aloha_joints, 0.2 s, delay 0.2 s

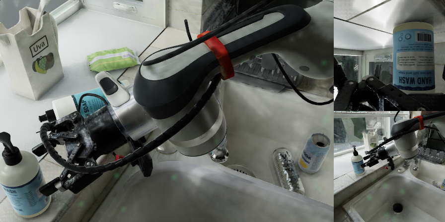R joints -37 47 71 -103 45 179 -94, 756 298 70, 57 73 -38, -78 62 1, 87. Camera 379 522 569, 35 -64 -68, -87 -49 0
[-0.645, 0.815, 1.243, -1.798, 0.792, 3.124, -1.644, 0.99]

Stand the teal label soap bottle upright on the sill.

[-0.779, 0.513, 1.213, -1.948, 0.792, 2.992, -1.484, 1.00]
